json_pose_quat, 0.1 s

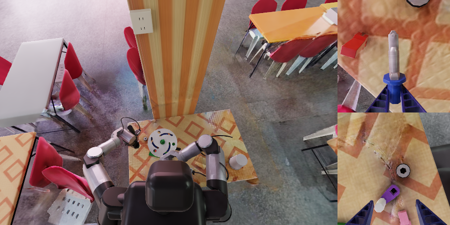R 178 -104 141, -2 -40 -91, -99 15 -4, 54. L 399 278 57, 4 -3 -100, -46 -89 1, 15. Camera 37 -32 1314, 48 2 -88, 0 -100 -2
{"right": {"position": [0.178, -0.104, 0.141], "rotation": [0.143, 0.635, -0.745, 0.149], "gripper": 0.054}, "left": {"position": [0.399, 0.278, 0.057], "rotation": [0.011, 0.972, -0.235, 0.022], "gripper": 0.015}}

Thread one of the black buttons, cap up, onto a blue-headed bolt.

{"right": {"position": [0.174, -0.107, 0.133], "rotation": [0.154, 0.638, -0.739, 0.152], "gripper": 0.055}, "left": {"gripper": 0.000}}
